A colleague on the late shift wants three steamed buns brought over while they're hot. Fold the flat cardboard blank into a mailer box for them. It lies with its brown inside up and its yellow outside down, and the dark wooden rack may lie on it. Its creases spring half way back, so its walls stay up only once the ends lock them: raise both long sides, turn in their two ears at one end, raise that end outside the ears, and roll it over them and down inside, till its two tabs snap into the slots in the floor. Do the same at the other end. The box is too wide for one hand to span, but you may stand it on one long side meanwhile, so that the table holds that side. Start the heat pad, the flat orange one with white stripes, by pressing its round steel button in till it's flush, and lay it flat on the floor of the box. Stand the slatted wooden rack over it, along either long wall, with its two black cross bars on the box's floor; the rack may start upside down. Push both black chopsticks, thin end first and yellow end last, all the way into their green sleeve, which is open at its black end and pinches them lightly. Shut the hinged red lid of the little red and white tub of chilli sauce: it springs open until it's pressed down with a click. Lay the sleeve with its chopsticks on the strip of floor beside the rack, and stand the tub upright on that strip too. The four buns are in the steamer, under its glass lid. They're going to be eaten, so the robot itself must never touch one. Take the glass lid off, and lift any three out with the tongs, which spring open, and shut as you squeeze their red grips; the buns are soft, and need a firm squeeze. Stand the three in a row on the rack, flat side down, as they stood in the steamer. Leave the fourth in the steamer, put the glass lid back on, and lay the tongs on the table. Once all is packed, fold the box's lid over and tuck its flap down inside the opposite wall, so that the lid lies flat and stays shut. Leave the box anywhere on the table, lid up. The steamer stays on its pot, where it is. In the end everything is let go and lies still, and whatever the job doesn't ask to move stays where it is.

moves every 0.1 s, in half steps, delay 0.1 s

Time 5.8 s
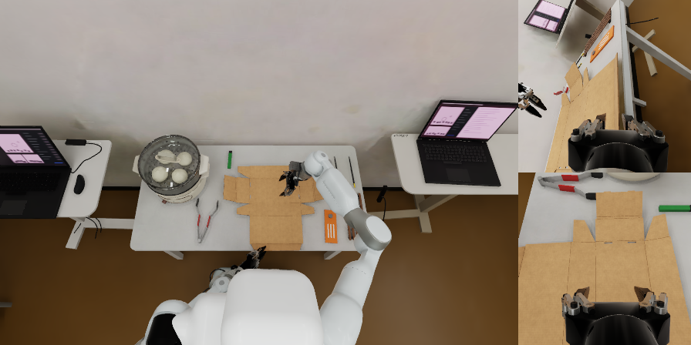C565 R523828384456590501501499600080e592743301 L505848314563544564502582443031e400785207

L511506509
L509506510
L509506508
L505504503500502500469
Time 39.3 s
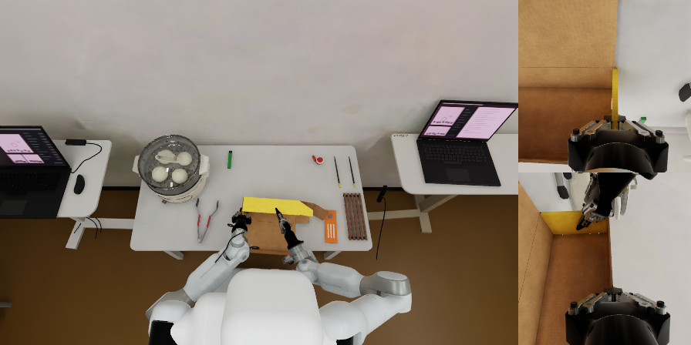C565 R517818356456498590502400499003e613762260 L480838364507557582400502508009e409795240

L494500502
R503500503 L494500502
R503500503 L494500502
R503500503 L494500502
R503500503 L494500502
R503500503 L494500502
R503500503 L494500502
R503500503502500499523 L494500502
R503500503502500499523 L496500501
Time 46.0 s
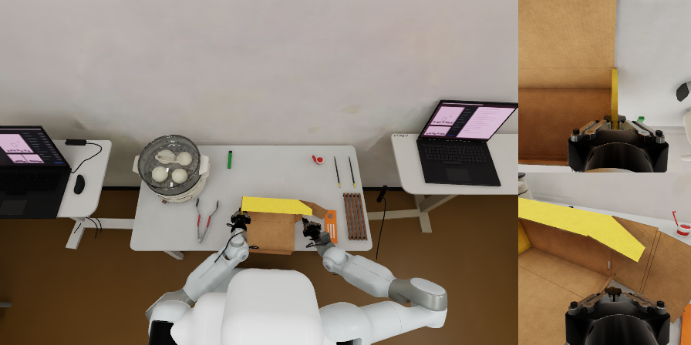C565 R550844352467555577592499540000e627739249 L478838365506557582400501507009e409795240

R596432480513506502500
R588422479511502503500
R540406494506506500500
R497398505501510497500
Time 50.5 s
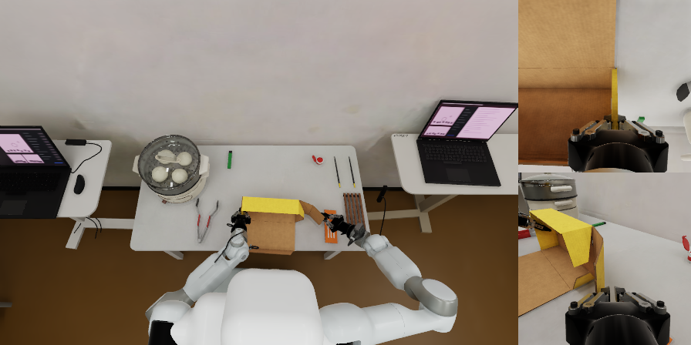C565 R570839354434545560567499574012e629734248 L479838364506557582400501507009e409795240

R453504452500492500521
R456502459498494501514
R457502482498498501523
R445502498498500501520
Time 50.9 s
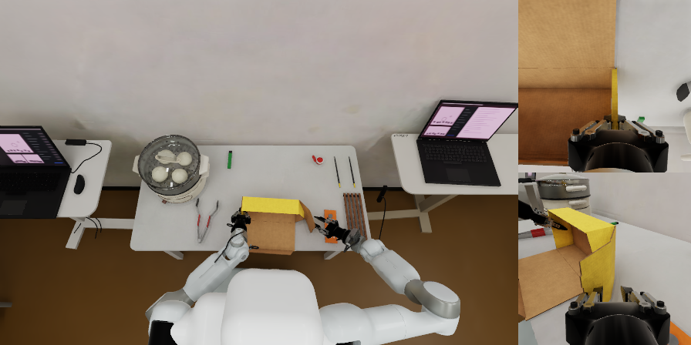C565 R562839348432545558564499577037e629733246 L479838364506557582400501507009e409795240

R432500511499498503519
R430498524501498502510
R435496512503514501500
R433494494501530502500
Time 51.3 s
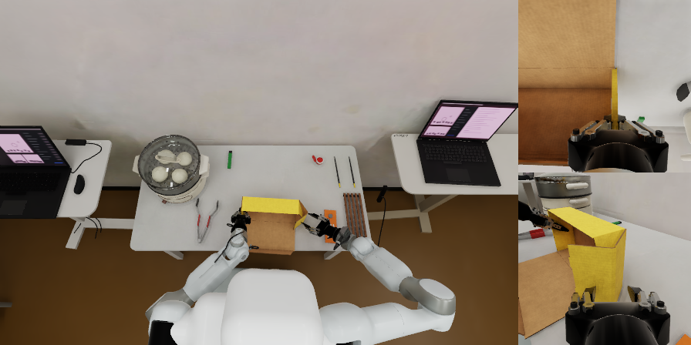C565 R552840351434546560566498575059e628736248 L478838364506557582400501507009e409795240

R434500477497534503500
R444500482499534504500
R447502492499534504500
R446504496497534503500
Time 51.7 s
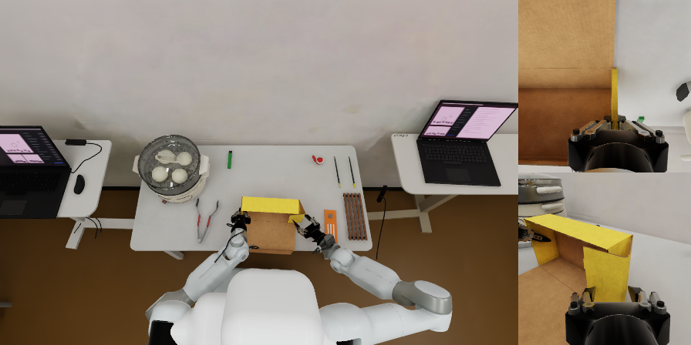C565 R544839351453545576584497554059e627739248 L478838364506557582400501507009e409795240

R456500501497534505500
R466498505499532504500
R476500512499534504495
R480500517499534504495
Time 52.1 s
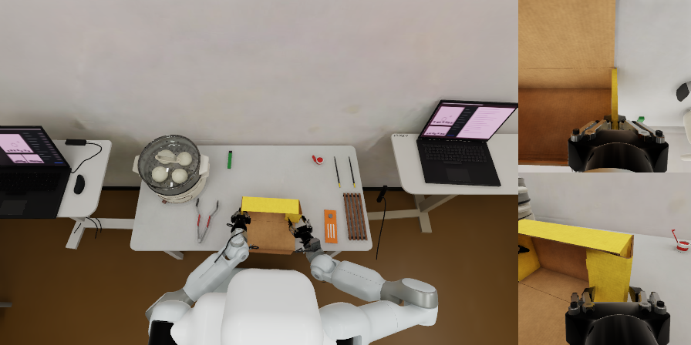C565 R540840352475545586596498530059e623749252 L478838364506557582400501507009e409795240

R483500520499534503491
R489498526501536502493
R496498528501534504486
R497500524499526504488
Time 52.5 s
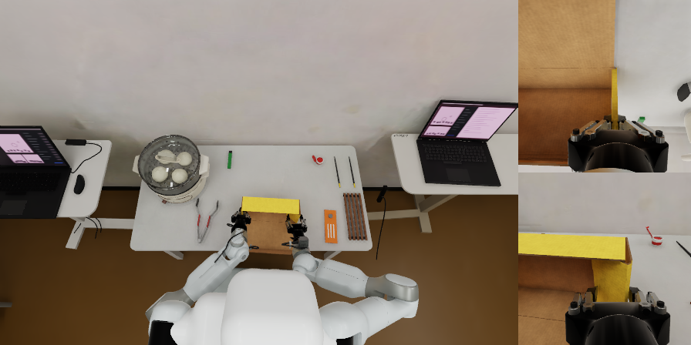C565 R540839357498545589600498503050e616760256 L479838364507557582400502507009e409795240

R497502516501518502492
R501500510500508500486
R504502505501502502487
R505500503500500500491
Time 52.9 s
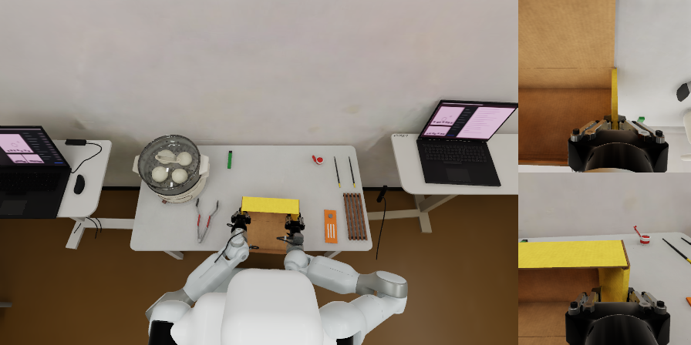C565 R541840360507545589600499492034e611766259 L478838364506557582400501507009e409795240

R506500500500500500485
R512500498500500500486
R510500499500500500484
R508500498501500502490
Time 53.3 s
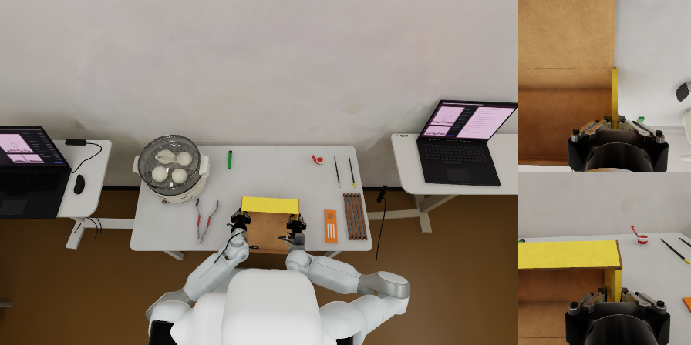C565 R543840360508545589600499492018e612765258 L478838364506557582400501507009e409795240

R504500499501500502484
R501500497498500501486
R497500499498500501490
R496498499501500502492
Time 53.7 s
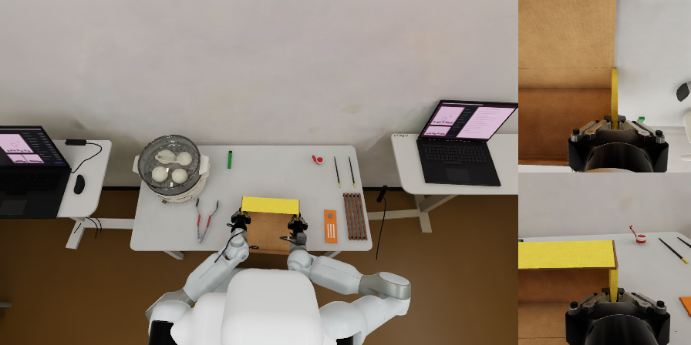C565 R545840360508545589600499492009e612764258 L479838364506557582400501507009e409795240

R496496499501500502492
R496498499501500502492
R496498501
R496498501
R496498501
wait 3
R497498499500498500522
R497498499500498500522
R502500499499500498517
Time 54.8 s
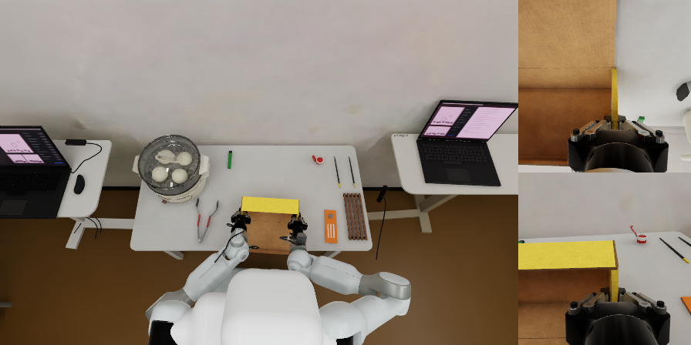C565 R544839360507545589600500492018e612764258 L478838365506557582400501507009e409795240

R508504499499502498505
R506504500
R504502501
R504502499
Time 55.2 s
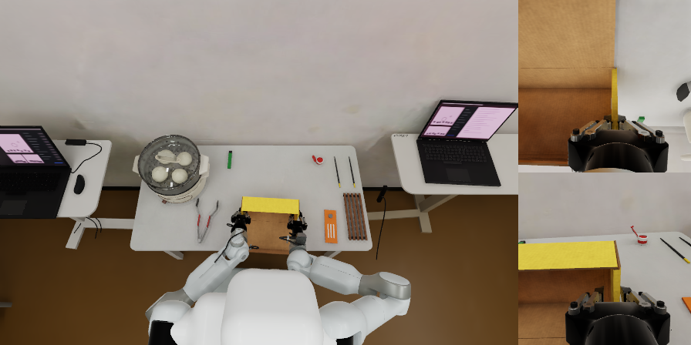C565 R544839360507545589600500492029e613764258 L479838364506557582400501507009e409795240

R502488472
R500474446
R497478444
R496478442
R499472437
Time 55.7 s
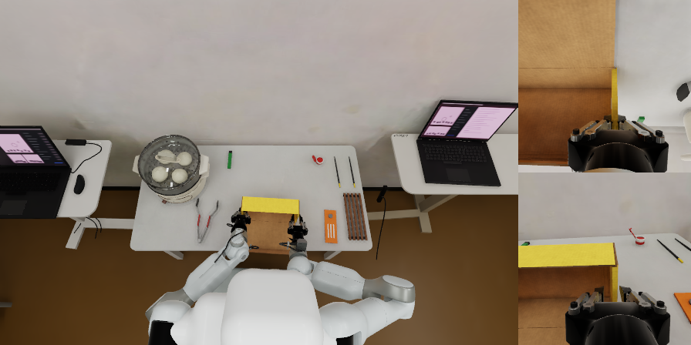C565 R543834352507545589600500492029e615762255 L479838364506557582400501507009e409795240

R496478442
R502462468491496499471 L496492501490500501492
R508442485487492498471 L490484503480500502492
R511420501489492499482 L486472509477498501492
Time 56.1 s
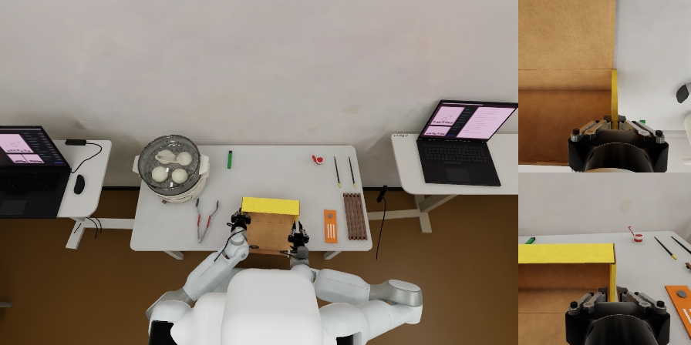C565 R543828342506549587600499494010e619757252 L478839364507562578400501508009e410795242

R513420500489492497500 L485472513479498500492
R511418501489492499500 L486474515479498500492e494492554
R513418502489492499500 L485482513480498502492e488488562
R512418505489492499500 L484482516482500504492
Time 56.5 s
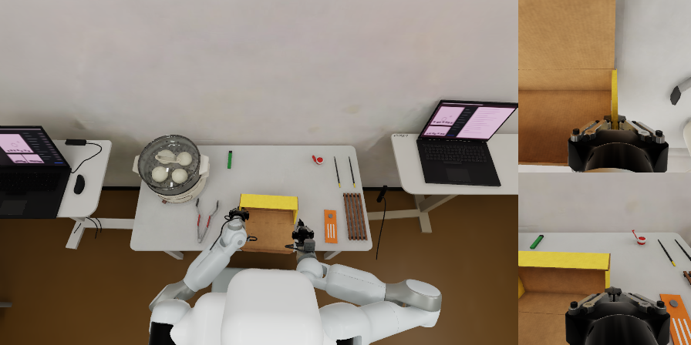C565 R544814341501558581600498501000e625745250 L476836364506576565400501507009e411795250

R511414507491494499500 L490492509477498501492
R509416510491494497500 L483494512478498503492e459458590
R498424528491492497500 L484494509480496504492e473464575
R488428548491492499500 L484496503481492506492
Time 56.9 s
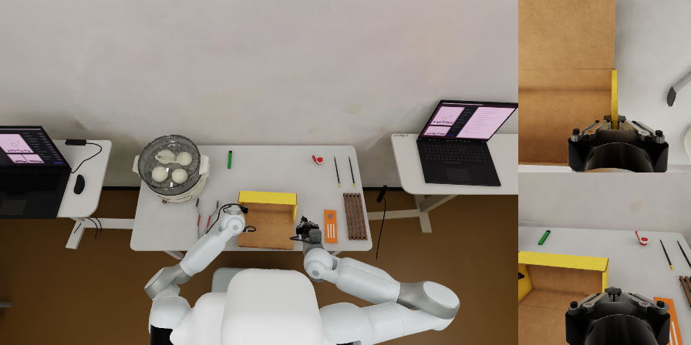C565 R545801340497567574600497507000e628735250 L474835365505586551400502506009e407790264

R481434552492494501500 L493498498482492502492
R469450562492494501500 L498498492485488498492e503484537
R461466569492492501500 L491498490488480502492e501484535
R457474568490492501500 L495500485486482502492
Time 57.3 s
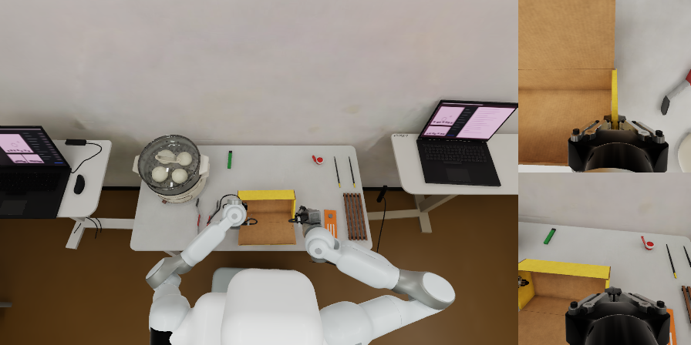C565 R541791349494574567599496513000e625736259 L473836363500592539400502497009e407786273

R458478568489492499500 L503502482485482498492
R455478569490490501500e464476587 L500500485487480500492e447412592
R456478566488492502500e465460582 L489498491489482504492e459414582
R465476568489492497500 L496500487488484502492
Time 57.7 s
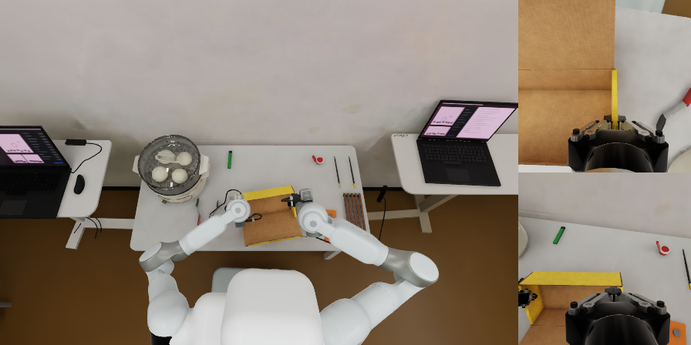C565 R533789362490580558598498519000e618736275 L474836358497596528402502482009e402775286

R461476569489492497500 L500502485487482500492
R457482564487492500500e463408575 L501502483487482498492e494452542
R475484541496496499500e480414544 L501502483484478497492e497454539
R503484522 L504504480482472495492
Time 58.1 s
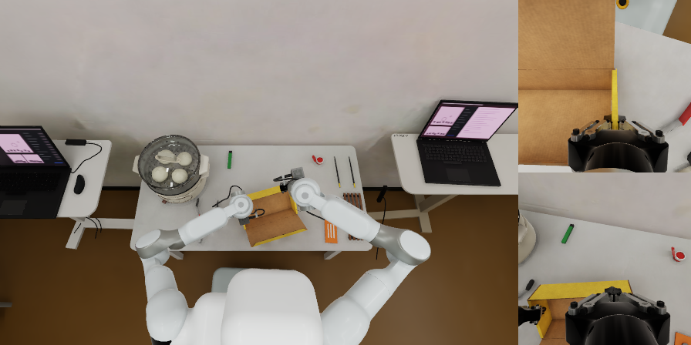C565 R526786373487586550597500525000e611726289 L475837353496599517405502469009e400765295

R501496504 L510504478481470493492
L515506474481472491492e506480519
Re501462502 L516506476481472491492
Re501454502 L518506478482472489492
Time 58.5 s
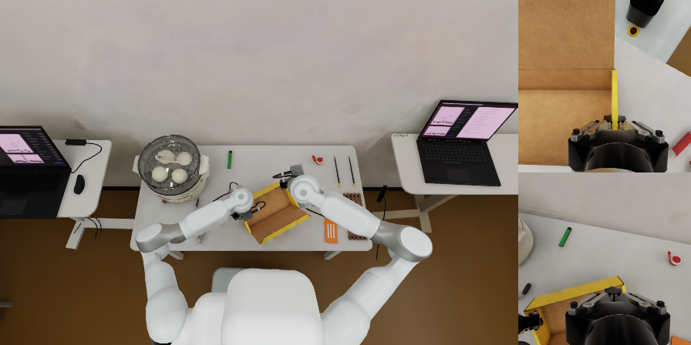C565 R526785374488585551597499525000e611721290 L478839348500600501414501449009e401761300

R507496502 L522508476481470487492e495490506
L521510474483470486492e492484507
R501504497 L517508482486472488492
Re500456500 L522510478485472486492
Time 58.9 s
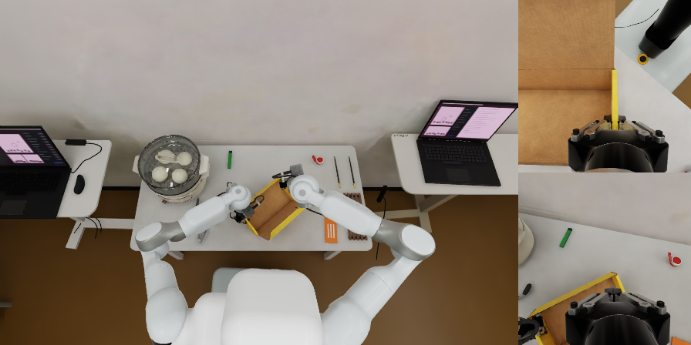C565 R526785375488585551597499525000e611717291 L483840342511599489427501432009e401760300

Re500448500 L528510476484470484492e487498492
R506494505 L528510476484470482492e481494493
L524512482488472483492
L528514481488472483492
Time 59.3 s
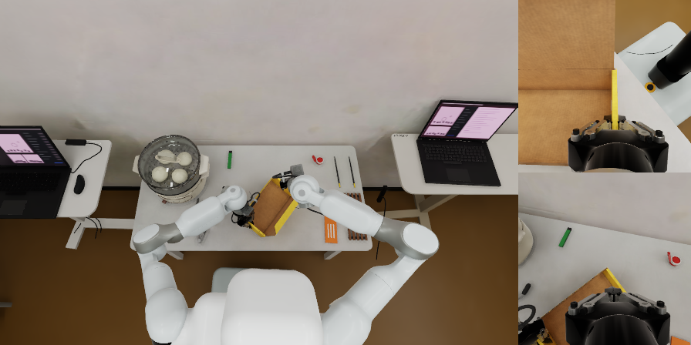C565 R526785375488585551597499525000e611712291 L490842337527595482443501418009e398761298

Re496460501 L533512477488472481492
Re496456501 L536508480489470478492e482520468
R505496503 L535510478491470480492e480522462
L533512479492472482492
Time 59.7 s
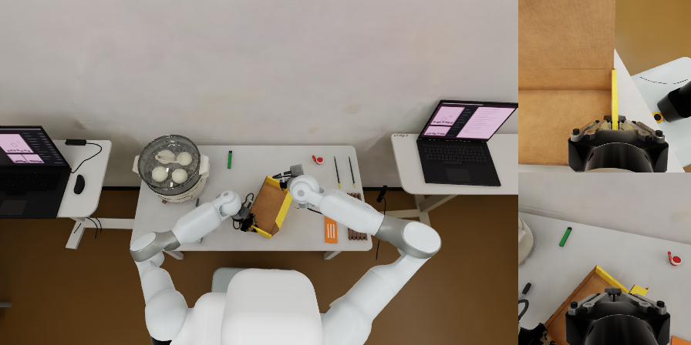C565 R526785375488585551597499525000e611707291 L496845334544588483463501407009e395767291

L541508479495472483492
Re494464500 L536506487497474490492
Re494458500 L533502485498482494492
R503496501 L531500490501484496492
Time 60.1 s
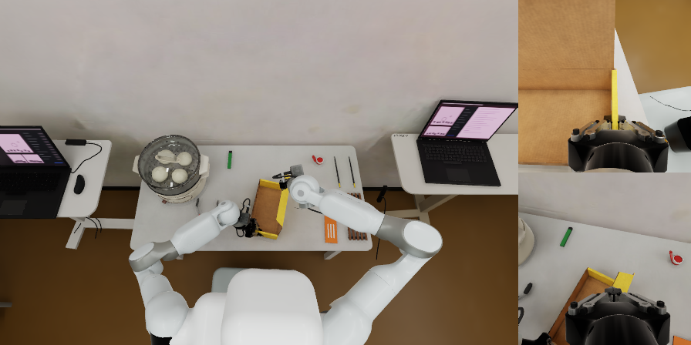C565 R526785374488585551597499525000e610705291 L503848330554583490481500402009e394772283

L525500492501486496492
L521500493499490498492
Re494468500 L518500496500492500492
Re492464501 L520498498499492498492
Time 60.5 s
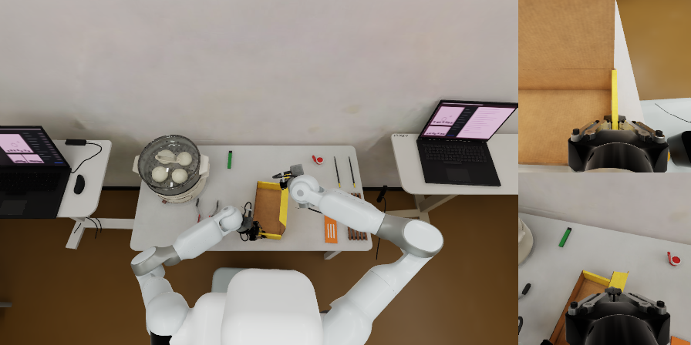C565 R526785375488585551597499525000e610702291 L507849329556583495491500400009e395776280

R503498501 L518498496499492498492
L516498497499492498492
L512498498501494497492
Re494476500 L508498499
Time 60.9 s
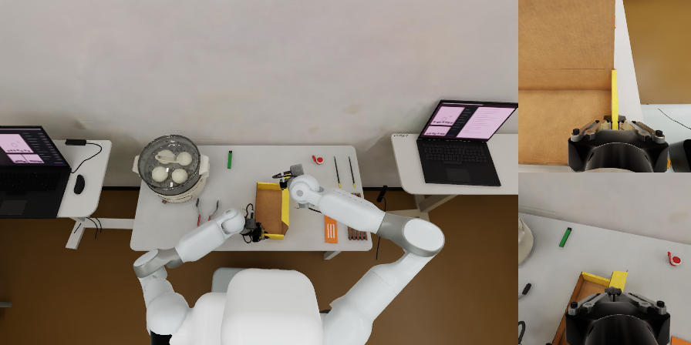C565 R526785375488585551597499525000e609699291 L510850328556583498496500400009e397778278

Re494478500 L504496501
L503494501
L503494501
L503496501
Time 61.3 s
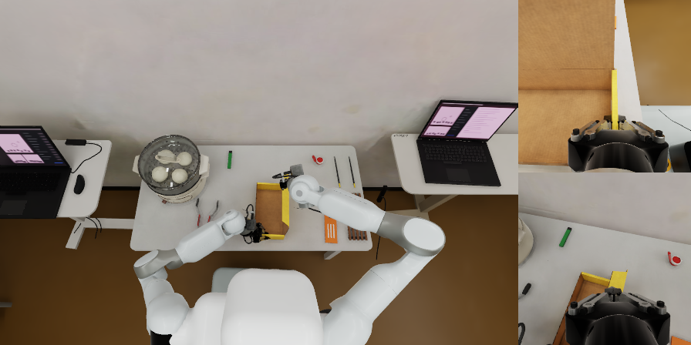C565 R526785375488585551597499525000e609697291 L510850328557582499497500400009e397778278

hold
hold
hold
hold
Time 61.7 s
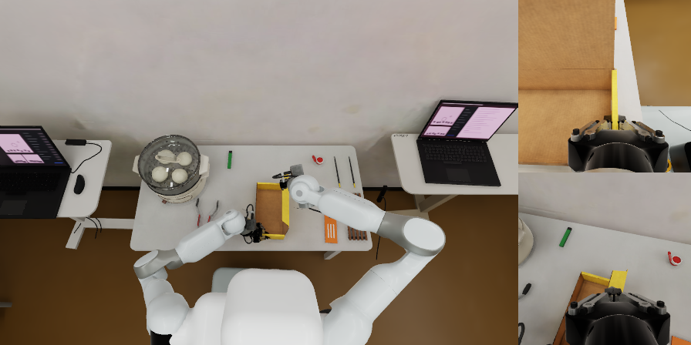C565 R526785375488585551597499525000e608697291 L510850328557582499497500400009e397778278

hold
R476512497
R451526492
R439536486
R439536486
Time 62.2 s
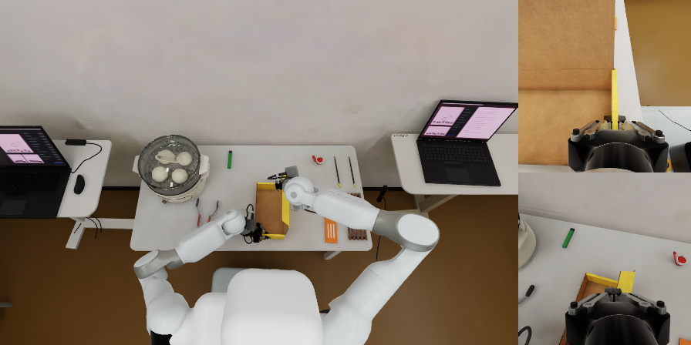C565 R520787374488585552597499524000e605697294 L511850328557582499497500400009e397778278

R465552484
R490568482
R505578477
R531552473
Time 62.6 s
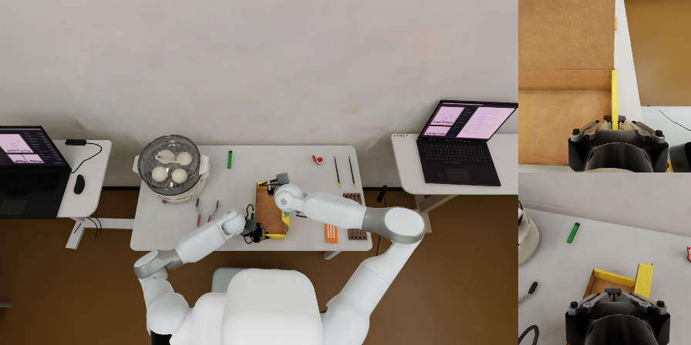C565 R514797372488585552597499524000e601700299 L511850328557582499497501400009e397778278

R559526473
R567510481
R570506482
R572508482
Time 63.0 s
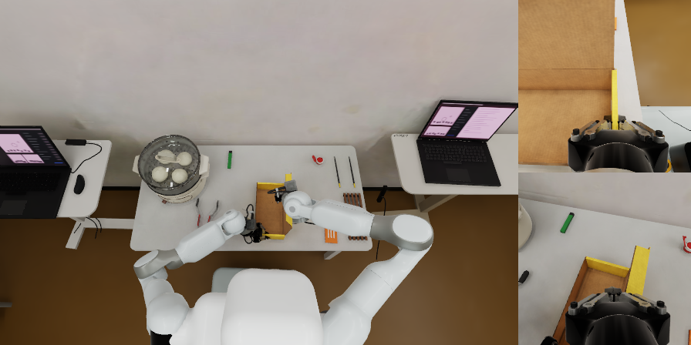C565 R523803367488585551597499526000e608703293 L511850328557582499497501400009e397778278

R569508485
R568508483
R573506479
R567508481
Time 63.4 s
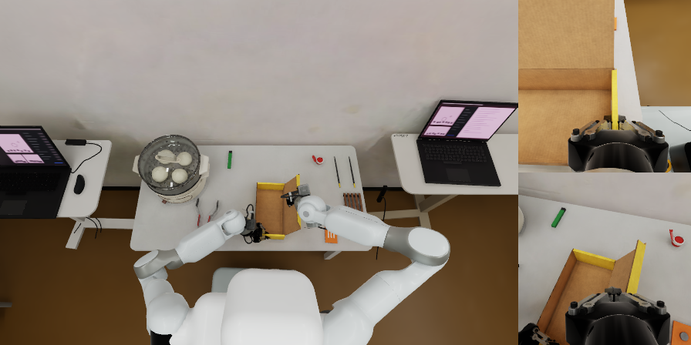C565 R536804363487585551597499526000e616704283 L511850328557582499497501400009e397778278

R566508483
R562506483
R560506485
R545504490e516492464
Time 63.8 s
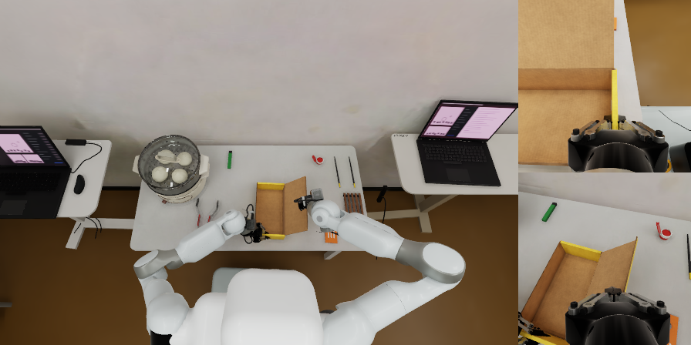C565 R547806360488585551597499526000e623705272 L511850328557582499497501400009e397778278

R525472494e509480474
R511438501
R504450507
R504480507
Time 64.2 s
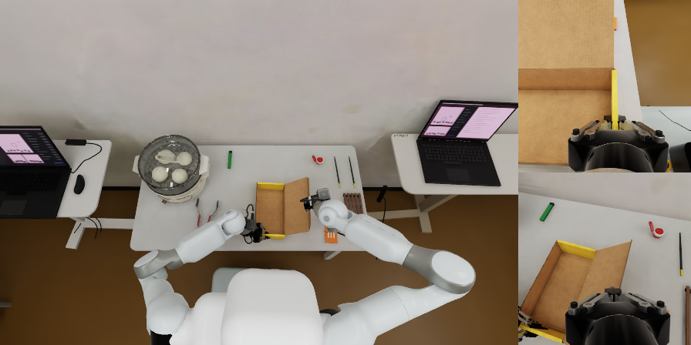C565 R551800358488586550597499525000e625703267 L511850328557582499497501400009e397778278

R504498501
R504500499
R504500499
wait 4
R531500499 L498500501500500500520
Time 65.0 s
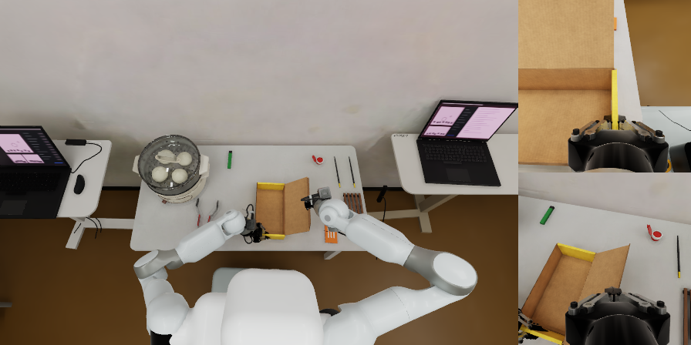C565 R552799359488585551597499525000e626703265 L511850328557582499497501400009e397778278

R560500498 L498500501500500500520
R578500501 L500500500498500501516
R555500502 L500500500498500501505
R541526497494508500500
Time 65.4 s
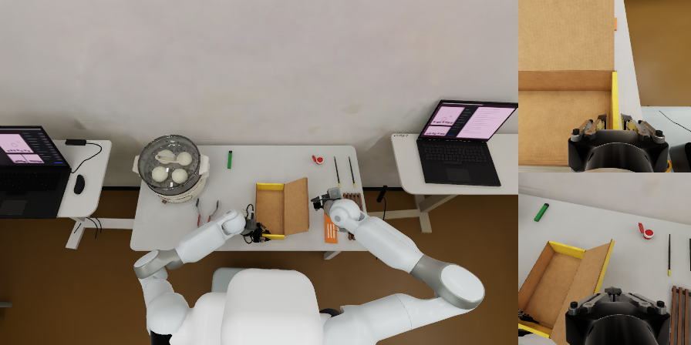C565 R562798358488585551597498525000e628705258 L511849328557582499497501400027e397778278

R535552491487510500500e493484517
R532560490487512500500e491480524
R534556494489512497500 L481476500
R534558494489512497500 L465452501
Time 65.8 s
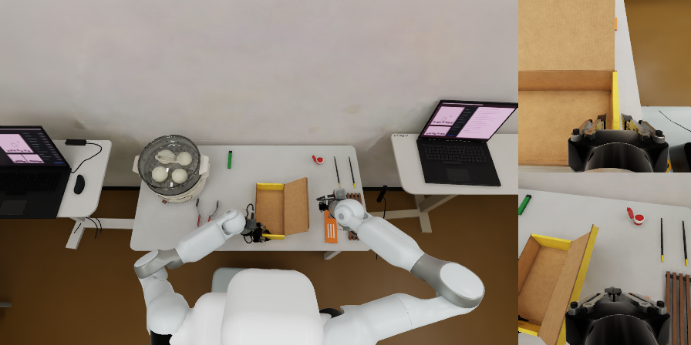C565 R569807357491589545598500518000e628704259 L510849328557582498497500400028e396778278

R533560492489510497500 L464444507
R532562490487510498500 L468442504
R532564490487512498500 L465440501
R531560490489512499500e484488536 L466444505
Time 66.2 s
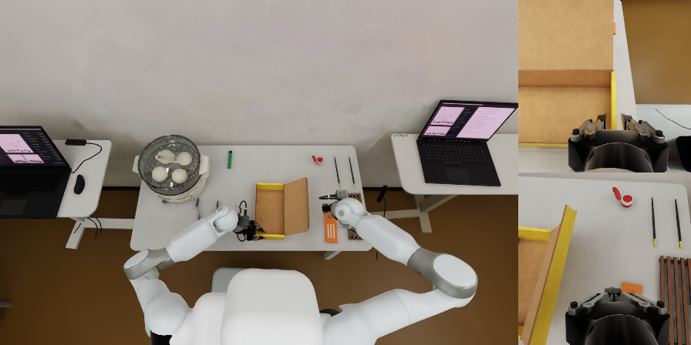C565 R576819355496592539600500509000e626704264 L502839328557582498497499400028e390773277

R532562488487512500500e481488540 L476460531504488499508
R537560490486512496500 L480474555505478496508
R534556495489510497500 L481482559505476496506
R532560490489510497500 L477484560503474497500
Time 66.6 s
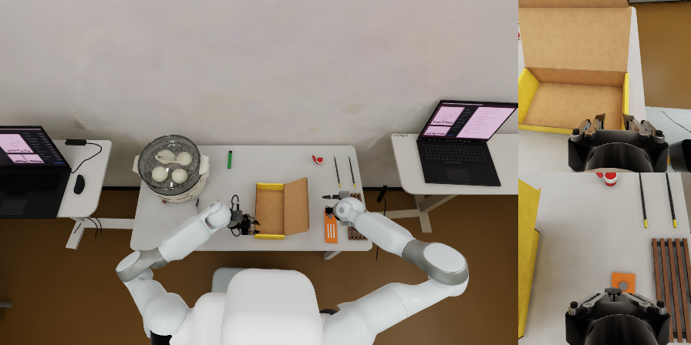C565 R583830353500595531600500500000e623703271 L497831336558581506508501400035e385769277

R534564489487512498500 L474484565504474499500
R530560488487510498500 L469488562507478502500
R517536495493506498500 L476490556504478499500
R503514497e487488519 L474486563504474499500e486458521
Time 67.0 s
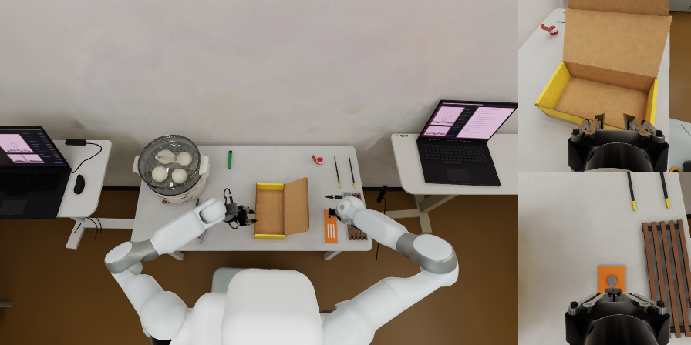C565 R589841351503597523600499492000e620705277 L493827348558579519526504403036e379758282

R497504499e488482516 L474486563504476499500e488460521
L475486560504476499500
R497498505 L474486563504474499500
R497500503 L476486558504476499500
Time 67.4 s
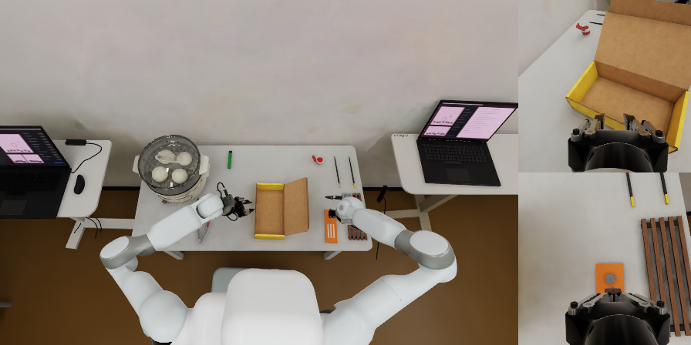C565 R589842351504597523600498492000e619704279 L488823361555577531544505410036e378753286

L476484562506476498500
Re491486511 L474486563503474497500
Re489482512 L477484560503476497500e502486514
R503496503 L478480564506476498500e505488517
